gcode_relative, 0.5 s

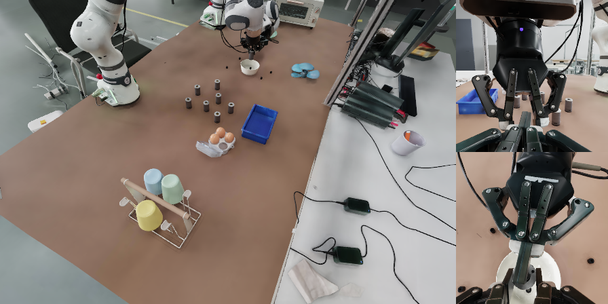R 465 55 133, -9 49 -87, 98 18 0, 30. L 464 65 163, -3 -100 -4, -100 3 0, 0. Camera 832 -1083 769, -21 54 -82, 89 45 6

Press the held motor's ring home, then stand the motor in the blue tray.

T1 G91 G1 X-0.5 Y-0.8 Z0.7 A0.0 B0.0 C0.0 S0.1
T2 G91 G1 X-0.3 Y0.2 Z-17.4 A0.0 B0.0 C0.0 S0.4
